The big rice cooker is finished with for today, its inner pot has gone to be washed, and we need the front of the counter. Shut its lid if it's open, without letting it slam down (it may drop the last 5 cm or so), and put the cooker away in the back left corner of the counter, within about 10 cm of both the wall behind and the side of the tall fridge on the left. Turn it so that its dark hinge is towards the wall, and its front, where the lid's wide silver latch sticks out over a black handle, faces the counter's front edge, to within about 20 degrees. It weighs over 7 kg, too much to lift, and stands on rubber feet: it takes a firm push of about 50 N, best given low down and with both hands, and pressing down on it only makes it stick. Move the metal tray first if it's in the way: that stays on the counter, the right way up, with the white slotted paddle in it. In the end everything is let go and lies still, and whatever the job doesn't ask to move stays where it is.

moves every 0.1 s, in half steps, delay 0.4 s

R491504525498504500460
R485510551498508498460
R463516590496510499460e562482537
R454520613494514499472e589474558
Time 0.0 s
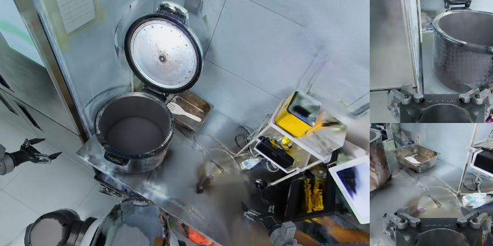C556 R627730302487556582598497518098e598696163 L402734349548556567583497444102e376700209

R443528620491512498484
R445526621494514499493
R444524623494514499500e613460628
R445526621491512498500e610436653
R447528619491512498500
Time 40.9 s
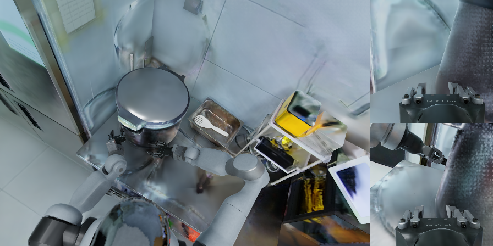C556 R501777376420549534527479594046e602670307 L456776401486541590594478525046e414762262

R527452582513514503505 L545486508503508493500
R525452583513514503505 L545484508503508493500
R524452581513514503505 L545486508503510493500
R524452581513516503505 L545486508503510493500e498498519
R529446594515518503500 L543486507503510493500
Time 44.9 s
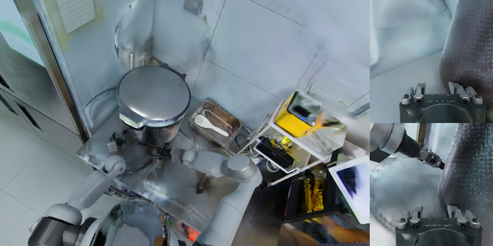C556 R502788379422550538531478592051e599678309 L458791405490543589595478521049e411760264

R511464547509510502500 L526474506505506495500
R511460551509510502500 L530472507505506495500
R513458557511510504500 L532470507507506494500
R514456560511510504500 L533470511507506494500
R516454564511510504500 L536470514507506494500
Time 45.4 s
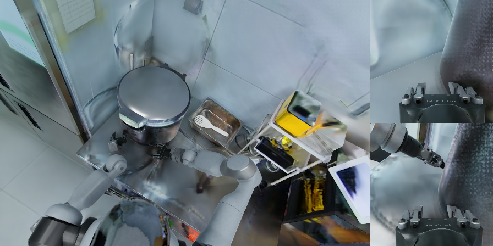C556 R502788379422550537531479593049e599678310 L457791405489544589595479522048e412760265

R517454566511510504500 L538470516505506495500
R517454568511512504500 L538470516505506493500
R519454567511512504500 L540470515505506493500
R519454567511510504500 L542472515505506493500
R522454569511510504500 L542474515505506493500
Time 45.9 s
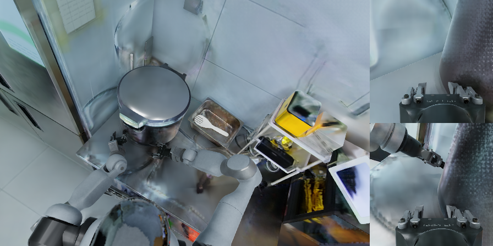C556 R502787380422550537531479593047e599678309 L458790406488544589595480522046e412761266

R522454569511512504500 L542476513505508493500
R522456569511512504500 L544476513505508493500
R522456569509510504500 L544476513505508493500
R522456571509512504500 L546476512505508493500
R522456571511512504500 L546478512505508493500
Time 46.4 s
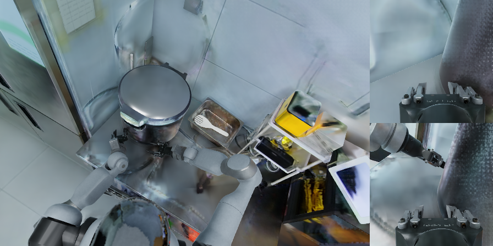C556 R503786382422550537530479593047e599678309 L458788408488543589595479523046e414761268

R522456569511512504500 L545480510503508493500
R522456569511512504500 L545480510503508495500
R522456569511512504500 L545480510503506493500
R522456569511512504500 L545480510503506493500
R522456569511512504500 L545480510503508493500
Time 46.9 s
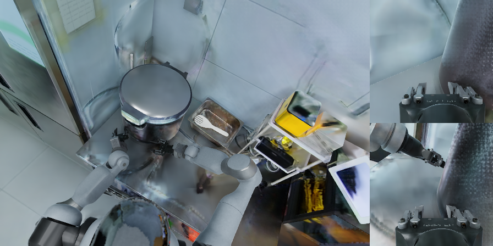C556 R504785384421550537530479593046e599678309 L460787411488543590595479523046e415761270

R522456569511512504500 L545482510505508493500
R522456569509512504500 L545482510505508493500
R522456571511512504500 L556478514505510493500e511500520
R525454574511514502500 L550480513503508493500
R530448588513516503500e502488500 L556480512503510493500e506498519
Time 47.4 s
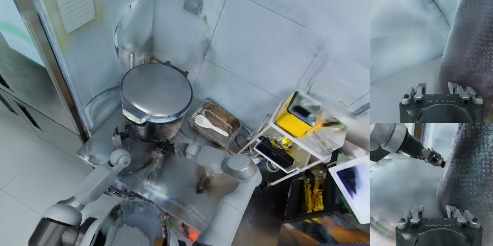C556 R505784386421550536529479593046e599678309 L460786412487543589595479524048e417762272

R528450580513514503500 L554478510503510493500
R534442597515516503500e502488500 L554474510505510493500
R531448583513514503500 L560476511504512491500e506498517
R532440589515516503500e503484497 L554478512502512491500
R530446579513516503500 L552478511503510493500
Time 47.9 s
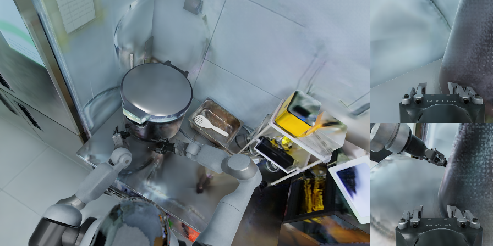C556 R505783386420550535528480594048e599678309 L460785413485543589594479526047e418762274

R529440582513516503500e503482497 L552480511505510493500
R527444576513514503500 L552478513505510493500
R528438580513516505500e503482497 L552478511505510493500
R527442576511514504500 L554476510503508493500
R526448572511512504500 L551480509503508493500
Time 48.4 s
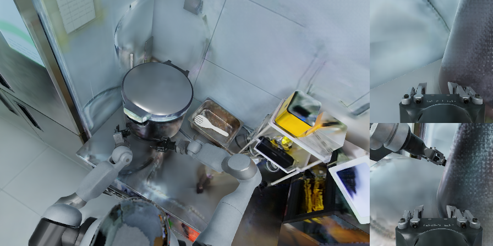C556 R507783388421550535528479594047e599678309 L461784415486543589595479525045e418761276

R524450568513512503500 L547482510503508493500
R522452569513512503500 L545482508503508493500
R521452567511512504500 L547480508503508493500e502496518
R522452569511510504500 L547480510503508493500e501496520
R520450569511512504500 L545478510503510493500
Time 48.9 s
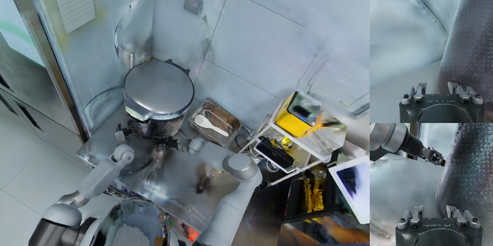C556 R509780391421550536529479593046e599677309 L463782417486542590595479525046e420761279

R520450569512512506500 L545478510503508493500
R519448565512512506500 L545478508503508493500
R519448567511512504500 L545480508503508493500
R519448567511512504500 L545480508503508493500
R519446567511512504500 L545480510503508493500
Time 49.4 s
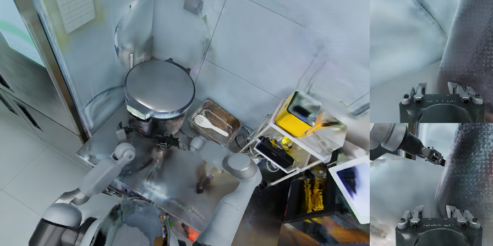C556 R511780393421550536529478593046e599677310 L465781419486543589594478525046e420761281

R517446568512510506500 L545482508503508495500
R517448568512510506500 L545482508503508495500
R517448566512512506500 L545482508503508493500
R517448566511512504500 L545480508503508493500e502494520
R520438578513514505500 L545476510503508493500e503494522
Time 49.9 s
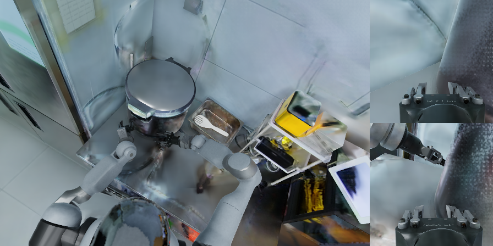C556 R512778395421550535528478593046e599677310 L466779421486542590594478525046e421761283

R518442572512512506500 L546474512503508493500
R521438573513514505500 L548474512505508493500
R520444569512514506500 L550474511505508493500
R519446565512512506500 L547478508503508493500
R516448562512510506500 L545480508503508495500
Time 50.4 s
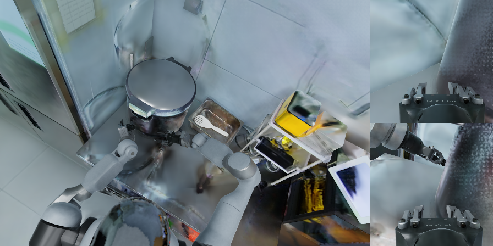C556 R513778396421550534527479594048e598677310 L466778422485543589594479526046e421760286

R516450562512510506500 L545480508503508495500
R516450562512512506500 L545482508503508493500e502494520
R516450562511512504500 L545482508503508493500e502492520
R516450562509510504500 L545480510503508495500
R516448562510510506500 L545480508503508493500
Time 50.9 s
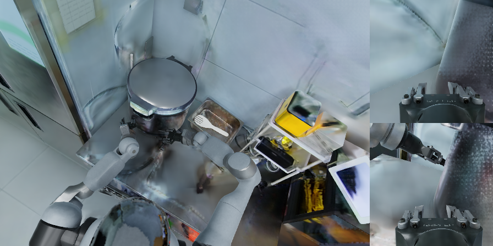C556 R514776399421549535528478593046e598678310 L468776424485542590594478526046e423759288

R516450562512512506500 L545480508503508493500
R516450562512512506500 L545480508503508493500
R516450562512510506500 L545480510503508493500
R516450562511510504500 L545480510503508493500
R516450562509512504500 L545482508503508493500
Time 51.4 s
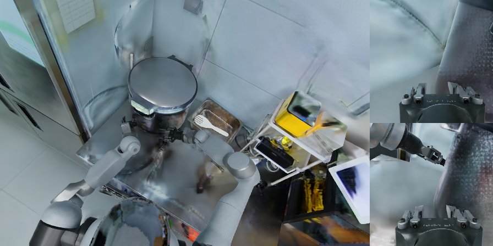C556 R515775402421549535528478593046e598678310 L469775426485542590594478526046e423759291

R513450559510512506500 L544484504503508495500e502494516
R512452555512512506500 L542484503503508495500e499494515
R512452553512510506500 L541484501503508493500
R512450553512510506500 L541484501503508493500
R500500500500500500500 L500500500500500500500
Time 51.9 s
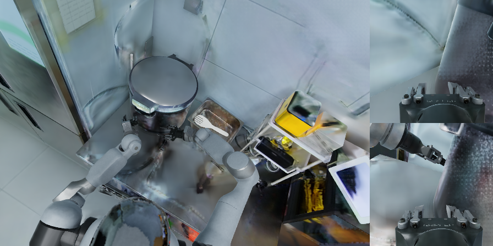C556 R516774404421549535528478594046e597679311 L470774428485542590594478526046e424758292

hold
R501494506 L506498501
R503494503 L506498501
R503494503 L506498501
R503494503 L506498501
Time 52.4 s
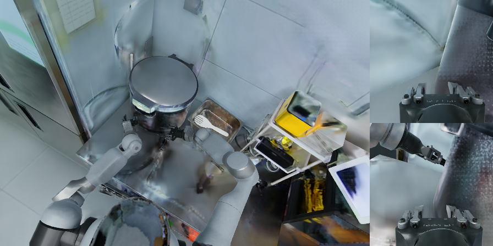C556 R516774403420549535527478594048e597679311 L470774428485542590594478527048e424758293

R503494503 L508498500
R503494503 L508498500
R503494503 L506498501
R503496505 L506498501
R503496503 L508498500
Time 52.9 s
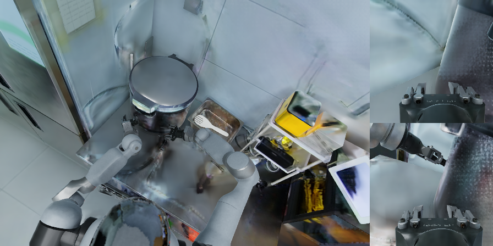C556 R516774403420549535528478593050e598678310 L470774428484542590594478527048e423758293

R503498503 L508498500
R503498503 L506498501
R503498503 L506498501
R505496485 L494496483
R504494464 L480496466
R508486428 L463490435
R507482402 L453480412
R510470397496496501540 L460468403500500500540
R510464399496496501540 L466462403502500498540e461504419
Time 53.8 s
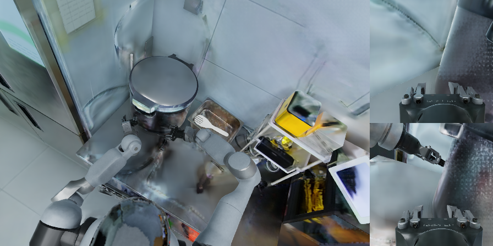C556 R518771400421548538529476592050e602674307 L468773423485542590594477526049e419758288

R511466411498498500540e554464441 L472464414502502498540e472504422
R509472420498498500522e549476444 L475470424500502500522
R503478440498498502510 L479476445500500500510
R500484455 L485482460
R500496471 L491492479
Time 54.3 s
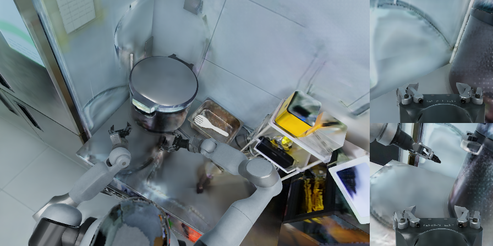C556 R522764381421549537529476593091e611664298 L459767402486542590594477526091e410758274

R498502484 L496498491
R498506490 L497500497
R498506490 L496502499
R499504494 L496502499
R499502496 L498502498e505502493
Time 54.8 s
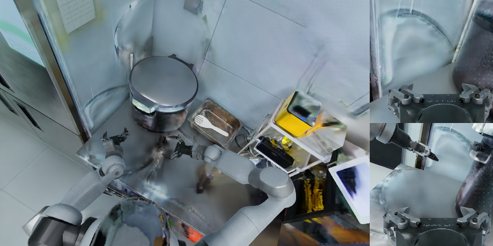C556 R523760373420548537529476593101e618660290 L456763394486542590594477525101e406758266

Le505504493
hold
hold
hold
hold
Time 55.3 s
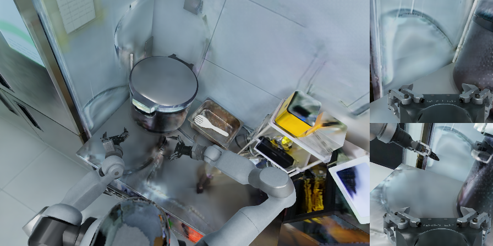C556 R523760372420548536528476593101e618660290 L456764394486542590594477526101e406758265

hold
hold
hold
hold
hold
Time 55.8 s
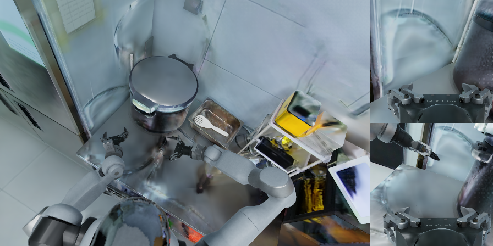C556 R522760372420548536528477593101e618660290 L456764394486542590594477526101e406758265

hold
hold
hold
hold
hold
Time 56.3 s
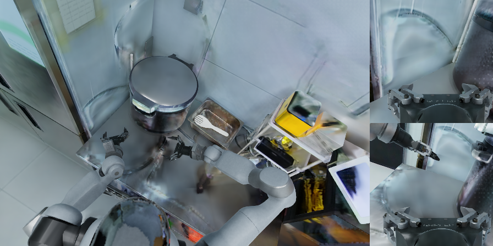C556 R522760372420548536528477593101e618660290 L456764394486542590594477526101e406758265

done
